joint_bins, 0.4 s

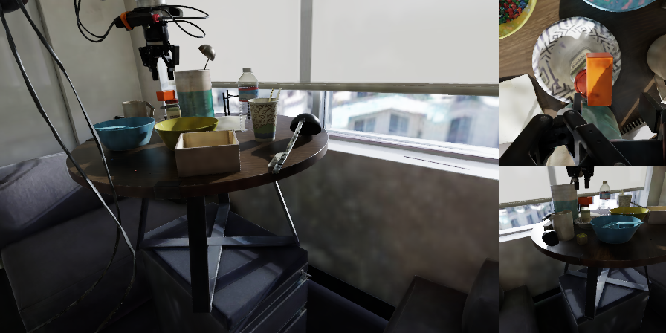R joints 8 30 9 -60 -5 91 5, 685 167 179, 0 0 -100, -21 98 0, 60. Camera 64 -607 227, 76 54 -36, 57 -82 -5

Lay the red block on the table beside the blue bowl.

129 128 126 128 129 128 127 173
